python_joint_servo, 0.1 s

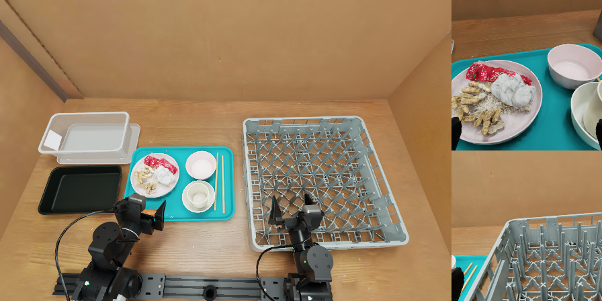R joints 2 1 1 -1 -6 7, 242 -226 195, 99 13 -4, 12 -99 -11, 98. L joints -10 15 11 -18 2 1, 234 205 156, 91 -19 -37, -21 -98 0, 99. Camera 52 -38 842, 47 1 -88, 3 -100 0
right.servo_j([0.039, 0.017, 0.009, -0.026, -0.108, 0.123])
right.gripper.move(0.098)
left.servo_j([-0.173, 0.265, 0.186, -0.307, 0.036, 0.019])
left.gripper.move(0.099)

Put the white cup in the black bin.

left.servo_j([-0.401, 0.640, 0.539, -0.554, -0.036, 0.043])
